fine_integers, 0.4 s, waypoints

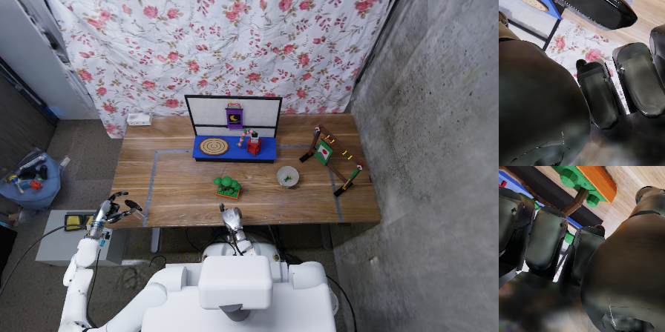R 356 77 98, 49 29 -82, -84 -9 -53, 48, tips -3 -142 241, -1 -202 242, 9 -149 145, 31 -152 139, 49 -153 126. L 363 506 216, 46 -76 -47, 83 56 -9, 82, tips -43 126 229, -44 223 226, -17 159 128, 3 162 122, 21 171 111. Camera -80 -21 1379, 48 -2 -88, -2 -100 1
35635,7663,9757,-19600,16461,-2651,4845,-256,-14219,24115,-142,-20154,24194,909,-14942,14473,3072,-15240,13863,4936,-15314,12640,36285,50566,21559,9500,19115,-6874,8190,-4304,12618,22895,-4421,22333,22596,-1702,15851,12770,323,16203,12202,2055,17103,11081

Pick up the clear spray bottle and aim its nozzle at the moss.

35627,7676,9843,-19583,16472,-2653,5075,-231,-14302,24103,-109,-20048,24181,912,-14937,14478,3072,-15241,13862,4936,-15314,12640,35254,56458,12589,9420,18518,-6941,8467,-4298,12637,22898,-4410,22308,22599,-1699,15846,12776,323,16203,12202,2055,17103,11081
